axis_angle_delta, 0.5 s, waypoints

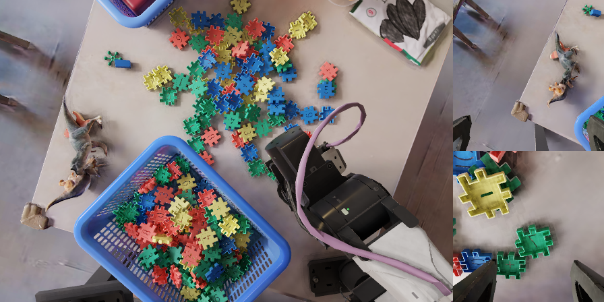R 254 -170 57, 2 0 -100, -92 -39 -2, 55. L 270 352 314, 48 1 -88, -1 -100 -1, 90. Camera 350 -29 550, -7 -5 -100, -12 -99 6

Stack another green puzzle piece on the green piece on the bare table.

right position: -0.1 0.7 -4.1; rotation: -0.14 0.95 0.27 2.5; gripper: 5.6
left position: 0.0 0.0 0.0
